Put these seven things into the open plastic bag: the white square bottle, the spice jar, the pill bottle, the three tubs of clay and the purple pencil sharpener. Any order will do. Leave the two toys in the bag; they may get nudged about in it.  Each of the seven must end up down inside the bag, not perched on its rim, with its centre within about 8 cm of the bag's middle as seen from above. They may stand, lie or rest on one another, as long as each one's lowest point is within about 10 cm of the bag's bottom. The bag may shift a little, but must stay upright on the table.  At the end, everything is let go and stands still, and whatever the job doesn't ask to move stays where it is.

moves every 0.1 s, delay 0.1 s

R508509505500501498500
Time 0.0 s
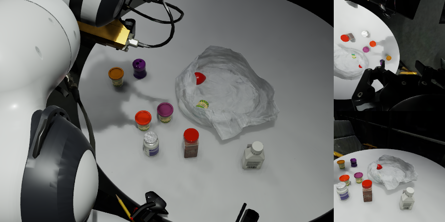C557 R456682413480597516406477523088e452591287

R516518511500502497500
R530538513498505496500
R541555513495508495500
R549567512493512495500
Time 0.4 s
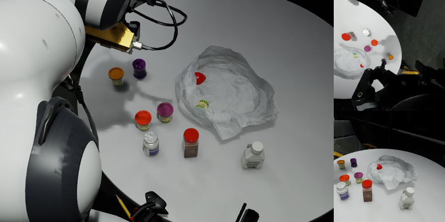C557 R460688415482597517406479525088e453591291

R551573513493514495500
R549575513493516496500
R547575513493517496500
R545575513493517496491
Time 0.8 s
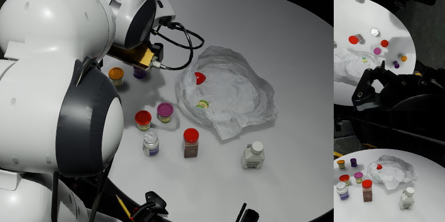C557 R474709418489599512409485539088e458591306

R544575514494517495491
R541576515494516495489
R538578516494516495500
R531573515495513495500
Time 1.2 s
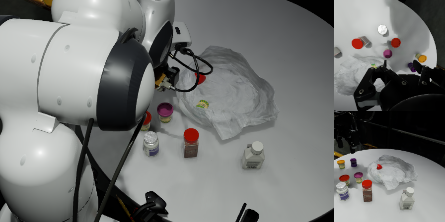C557 R487732419495600507416492554077e466596323

R525568515495510495500
R515555510495506496500
R507543505495504498500
R503525504497502499500
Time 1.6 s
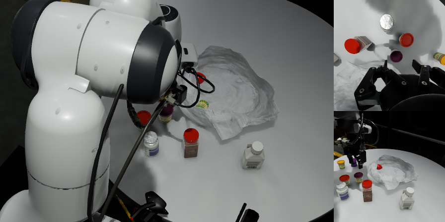C557 R493752420499600502421498561075e472604338

R503511505
R505502506
R505498506
R504498504
